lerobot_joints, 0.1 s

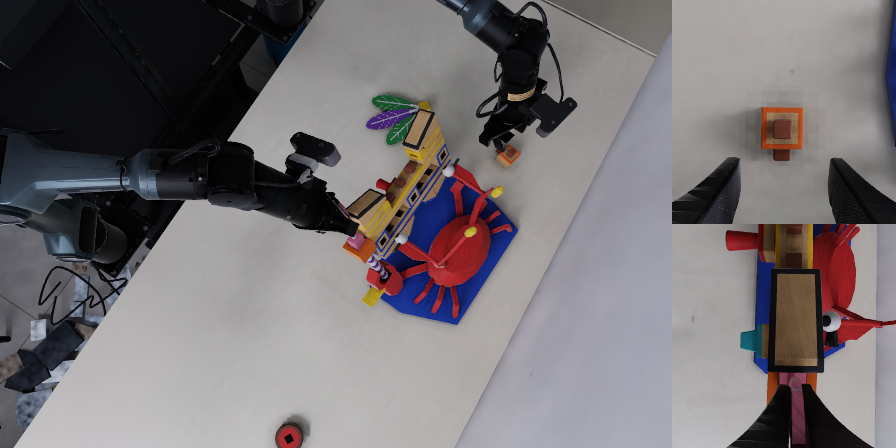R joints 38 96 -82 -4 48 -56, 367 -57 252, 51 27 -82, 85 -1 53, 4. L joints 0 129 -112 -9 57 17, 536 295 88, 33 -8 -94, -21 -98 1, 51. Camera 453 -195 964, -12 18 -98, 84 55 0
{"right_j1.pos": 37.8, "right_j2.pos": 95.5, "right_j3.pos": -82.5, "right_j4.pos": -3.6, "right_j5.pos": 47.6, "right_j6.pos": -56.1, "right_grip.pos": 4, "left_j1.pos": 0.1, "left_j2.pos": 129.0, "left_j3.pos": -111.9, "left_j4.pos": -9.0, "left_j5.pos": 57.3, "left_j6.pos": 17.5, "left_grip.pos": 51}

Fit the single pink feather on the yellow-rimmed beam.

{"right_j1.pos": 36.0, "right_j2.pos": 94.9, "right_j3.pos": -81.2, "right_j4.pos": 0.5, "right_j5.pos": 46.5, "right_j6.pos": -59.9, "right_grip.pos": 0, "left_j1.pos": 0.1, "left_j2.pos": 129.0, "left_j3.pos": -111.9, "left_j4.pos": -9.0, "left_j5.pos": 57.3, "left_j6.pos": 17.5, "left_grip.pos": 52}
